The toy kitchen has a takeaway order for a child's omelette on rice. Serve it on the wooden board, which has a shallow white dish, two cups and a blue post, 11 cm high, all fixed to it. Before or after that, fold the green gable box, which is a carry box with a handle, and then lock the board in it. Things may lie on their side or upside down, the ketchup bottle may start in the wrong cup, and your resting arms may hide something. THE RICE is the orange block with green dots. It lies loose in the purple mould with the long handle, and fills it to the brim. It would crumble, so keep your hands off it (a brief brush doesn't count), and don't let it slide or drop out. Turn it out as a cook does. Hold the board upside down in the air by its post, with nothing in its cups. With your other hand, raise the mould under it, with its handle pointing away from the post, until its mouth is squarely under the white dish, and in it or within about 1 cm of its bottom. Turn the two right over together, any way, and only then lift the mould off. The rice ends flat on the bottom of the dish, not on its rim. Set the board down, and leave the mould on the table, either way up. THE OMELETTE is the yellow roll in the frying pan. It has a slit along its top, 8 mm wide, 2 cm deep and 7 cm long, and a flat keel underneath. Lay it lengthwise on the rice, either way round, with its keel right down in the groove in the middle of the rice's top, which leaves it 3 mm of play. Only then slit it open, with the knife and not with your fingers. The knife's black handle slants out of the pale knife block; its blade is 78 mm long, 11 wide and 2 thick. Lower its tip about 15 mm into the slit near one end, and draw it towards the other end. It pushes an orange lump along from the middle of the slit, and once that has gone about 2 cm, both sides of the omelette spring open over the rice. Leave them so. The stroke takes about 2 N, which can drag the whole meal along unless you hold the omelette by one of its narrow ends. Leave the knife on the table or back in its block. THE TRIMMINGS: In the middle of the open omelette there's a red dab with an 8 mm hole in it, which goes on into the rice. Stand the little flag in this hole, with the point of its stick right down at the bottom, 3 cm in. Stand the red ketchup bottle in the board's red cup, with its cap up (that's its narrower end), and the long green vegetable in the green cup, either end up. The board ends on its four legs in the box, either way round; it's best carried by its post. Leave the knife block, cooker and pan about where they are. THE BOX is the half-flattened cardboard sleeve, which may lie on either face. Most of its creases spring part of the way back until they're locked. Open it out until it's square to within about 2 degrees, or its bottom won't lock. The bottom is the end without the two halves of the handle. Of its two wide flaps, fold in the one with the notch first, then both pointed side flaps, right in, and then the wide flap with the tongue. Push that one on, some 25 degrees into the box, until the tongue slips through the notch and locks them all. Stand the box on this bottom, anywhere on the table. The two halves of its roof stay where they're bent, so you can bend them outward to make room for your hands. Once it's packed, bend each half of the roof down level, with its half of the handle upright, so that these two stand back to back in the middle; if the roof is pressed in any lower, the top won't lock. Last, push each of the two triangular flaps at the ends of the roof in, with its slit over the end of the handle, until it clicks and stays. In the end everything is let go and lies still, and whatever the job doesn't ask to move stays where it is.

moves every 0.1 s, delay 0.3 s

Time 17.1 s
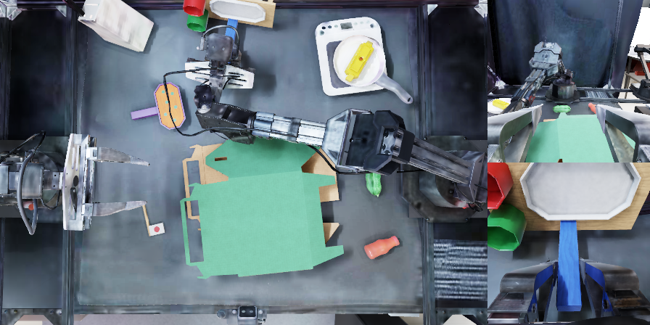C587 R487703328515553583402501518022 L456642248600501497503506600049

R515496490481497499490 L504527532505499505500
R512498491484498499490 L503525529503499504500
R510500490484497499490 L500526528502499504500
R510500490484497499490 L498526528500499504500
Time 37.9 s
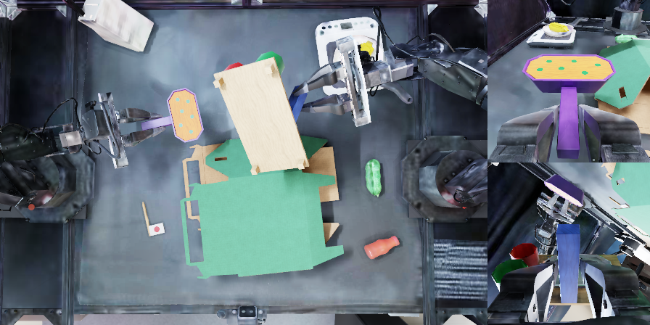C587 R517655283405520476469453583022 L455685279592533522477501597018

R499504503486502507490 L523476493499498500490
R500505502484502508490 L529471487
R500504503488502506490 L522479490
R500504503488502506490 L522479490499501502490
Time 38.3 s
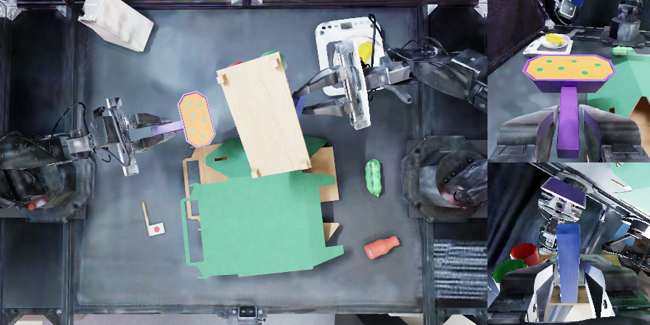C587 R517655281404510474472462588022 L462678275592532523475500597018

R499505503487503506490 L523477492499501503490
R500505503487503506490 L525475489499502503490
R499506503488502505490 L522477489499502502490
R499505502491502504490 L515484494
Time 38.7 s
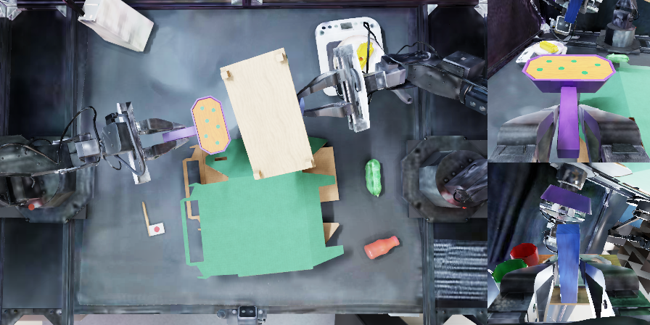C587 R518655281404500473474472592022 L469671272591535522476500597018

R500508502487502506490 L508491498
R500510500482502509490 L505495501
R500513498482501508490 L504496501
R500514499486501506490 L504496501
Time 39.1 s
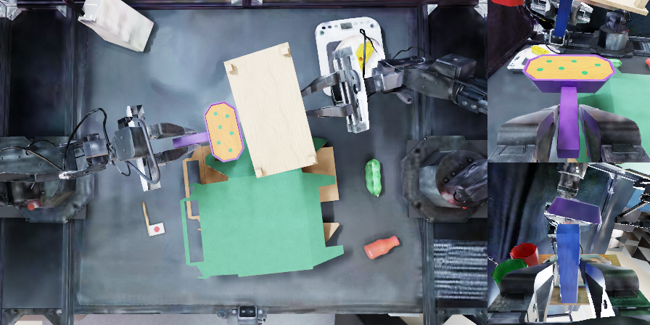C587 R518656281404493474476479595022 L474667269591537520478501598018

R499513500490501504490 L504496501
R499513501492502503490 L503497501
R500513500492501503490 L502498500
R500513500492501503490
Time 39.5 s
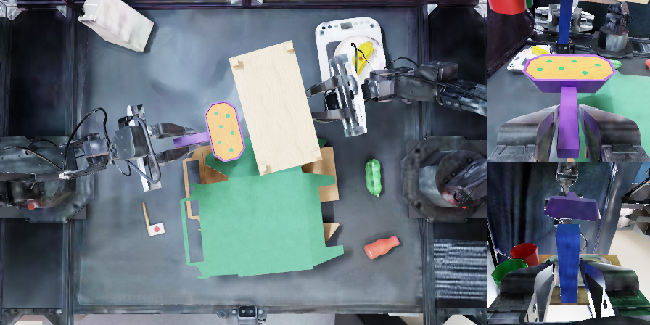C587 R519659280405481476477493597022 L474666269591536520478501598018

R500513500492501503490
R499510500494502501490
R499506499496502500490
R499505500497502500490
